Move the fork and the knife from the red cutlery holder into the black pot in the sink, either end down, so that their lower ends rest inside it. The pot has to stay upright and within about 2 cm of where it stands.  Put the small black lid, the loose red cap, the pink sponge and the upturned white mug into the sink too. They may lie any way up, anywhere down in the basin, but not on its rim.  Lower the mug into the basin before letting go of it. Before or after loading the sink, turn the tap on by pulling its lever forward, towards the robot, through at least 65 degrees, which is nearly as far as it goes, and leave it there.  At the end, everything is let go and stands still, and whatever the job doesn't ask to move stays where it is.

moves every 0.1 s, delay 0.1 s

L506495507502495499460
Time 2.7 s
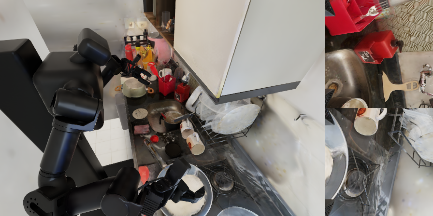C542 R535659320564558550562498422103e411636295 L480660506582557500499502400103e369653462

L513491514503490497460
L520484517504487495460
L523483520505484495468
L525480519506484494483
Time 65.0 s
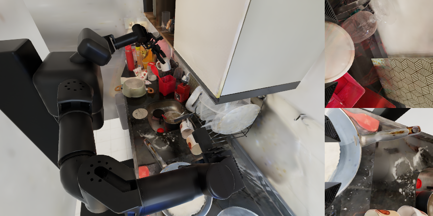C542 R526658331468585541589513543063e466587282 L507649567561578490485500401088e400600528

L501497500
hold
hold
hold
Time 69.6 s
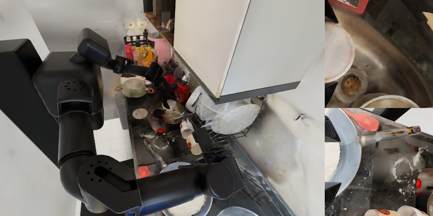C542 R526658331468585541589513543063e466587282 L519709487540591490451512414087e418629509

L498510499
L498510499
L498509498
L497509499
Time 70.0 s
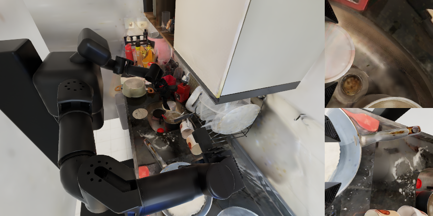C542 R526658331468585541589513543063e466587282 L519712487540591490451512414087e418630509

L497507500
L497505500
L498504499
L498503499
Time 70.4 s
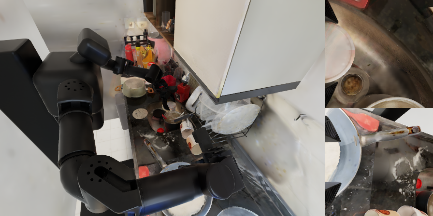C542 R526658331468585541589513543063e466587282 L519714487540591490451512414087e418630508

L499502499
hold
hold
hold
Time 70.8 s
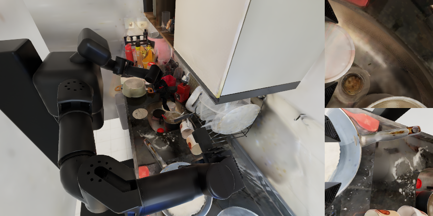C542 R526658331468585541589513543063e466587282 L519714487540591490451512414087e418630508

hold
L500500500500500501514
L500500500500500501513
L498483501500500500510
L494469502500499500505
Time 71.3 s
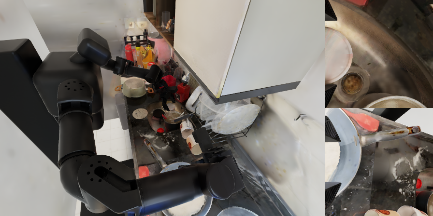C542 R526658331468585541589513543063e466587282 L518713487539591490450511414096e418630508

L491457496499498495460
L487452488498498491460
L478465480497497488460
L475475474496495485463
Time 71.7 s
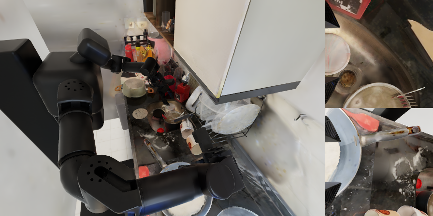C542 R526658331468585541589513543063e466587282 L516695484550586490455516412069e410629511

L472484470495495486478
L474486471495495486488
L480488474495494486500
L484490475495494487500
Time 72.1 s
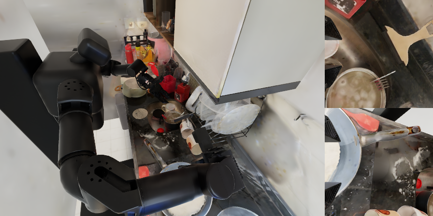C542 R526658331468585541589513543063e466587282 L510683474571570492468522408041e391635508

L493491478496493487500
L500492481496492487500e476516474
L508494482495492487500e484519471
L514495484495492487500
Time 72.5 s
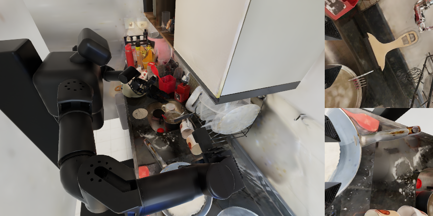C542 R526658331468585541589513543063e466587282 L511676468586551498484524404041e379640500

L518496488495491488500
L520495489495491487500
L521494489496491487500
L521495489496490487500
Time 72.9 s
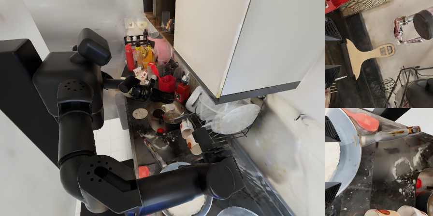C542 R526658331468585541589513543063e466587282 L520671465594532509502520402041e379648489

L524491489496491486500
L526491490496492486500
L529486494497491486500
L531484496498492486500
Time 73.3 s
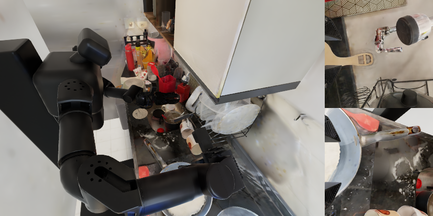C542 R526658331468585541589513543063e466587282 L529665462597511522520513403041e385654477

L534479498498493484500
L535477501499493484500
L537474503500493485500
L539471505501493484500
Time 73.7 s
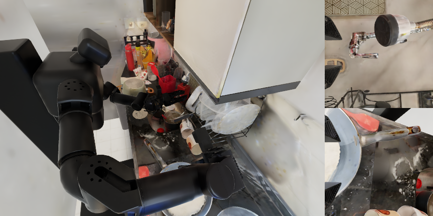C542 R526658331468585541589513543063e466587282 L540657463594491532532506406041e397657467

L533475504501495487500e551491500
L527481503500497491500e544488507
L517487501502500495500
L508496499
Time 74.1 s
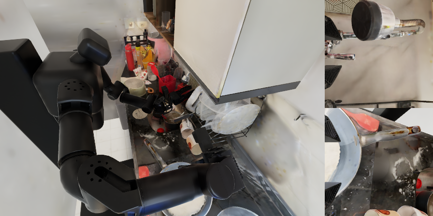C542 R526658331468585541589513543063e466587282 L553647466588472539541500409041e417654465

L502501498
L501501498
L501501498
L501501498
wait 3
L509498504
L518496509
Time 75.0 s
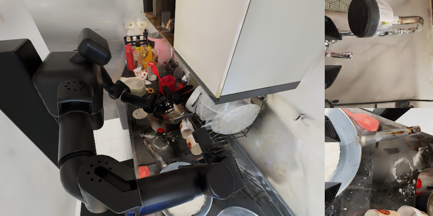C542 R526658331468585541589513543063e466587282 L554646466588472539541500409041e418654465

L522492513
L523491513e525487511
L519492513e523487513
L517490512
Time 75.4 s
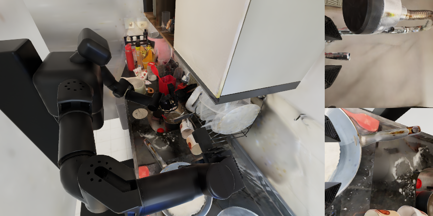C542 R526658331468585541589513543063e466587282 L562646469588473539540499409041e426650467

L507494513
L498496513
L489498512e491500519
L484500511500499501500e487501521
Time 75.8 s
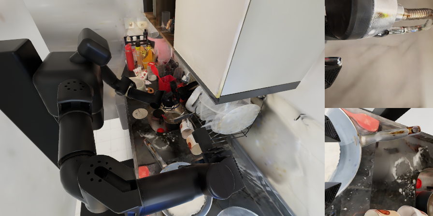C542 R526658331468585541589513543063e466587282 L565643473588472538539500408041e429648471

L483502511499499503500
L482503512497498505500
L482507512497498507500
L484510512497498507500
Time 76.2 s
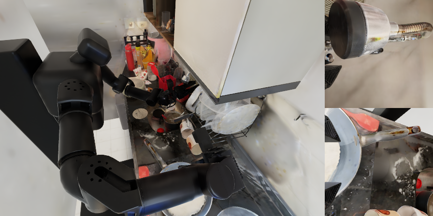C542 R526658331468585541589513543063e466587282 L560644475590479538539500408041e422649477

L487514512497498507500
L490516510497499507500
L484512505499499504500
L476508499
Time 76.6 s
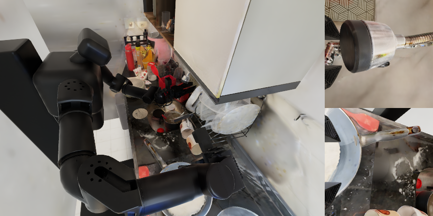C542 R526658331468585541589513543063e466587282 L555648477591488539540499408041e416650481

L472508493
L472508490
L482506494
L484506495
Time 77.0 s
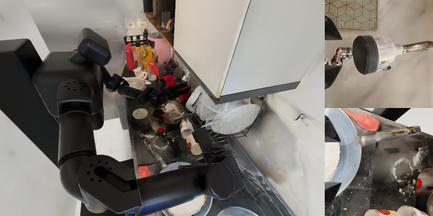C542 R526658331468585541589513543063e466587282 L546650474591489540540500409041e409651483

L483503495
L484504494
L487504495
L489503496
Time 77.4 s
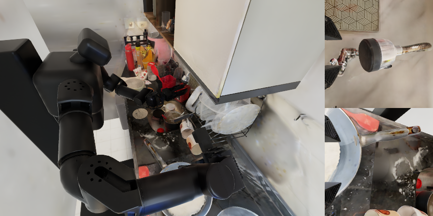C542 R526658331468585541589513543063e466587282 L540651472591489540540500409041e405652484

L491503497
L492502498
L493502499
L493502499
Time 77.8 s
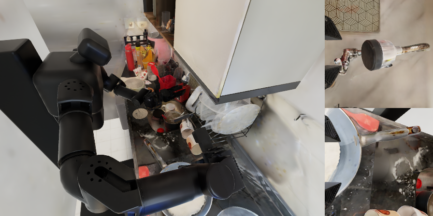C542 R526658331468585541589513543063e466587282 L537651471591489540540500409041e402652484

L493502498e493502496
L493501498e493502496
L495502499
L498501500
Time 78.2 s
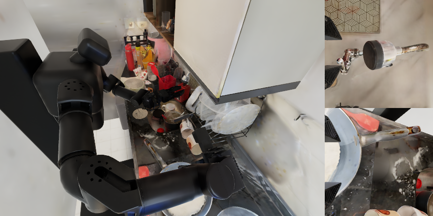C542 R526658331468585541589513543063e466587282 L535652470591489540540500408041e400652483

hold
hold
hold
hold
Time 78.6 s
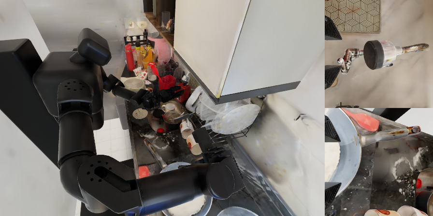C542 R526658331468585541589513543063e466587282 L535652470591489540540500408041e400652483

hold
hold
hold
hold
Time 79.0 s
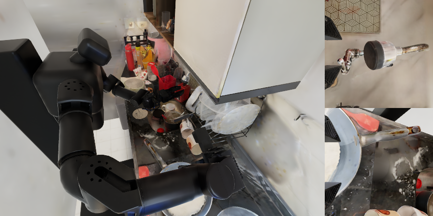C542 R526658331468585541589513543063e466587282 L534652470591489540540500409041e400652483

hold
hold
hold
hold
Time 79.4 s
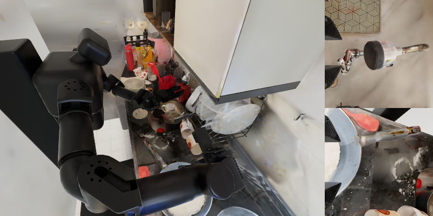C542 R526658331468585541589513543063e466587282 L534652470591489540540500409041e400652483

done
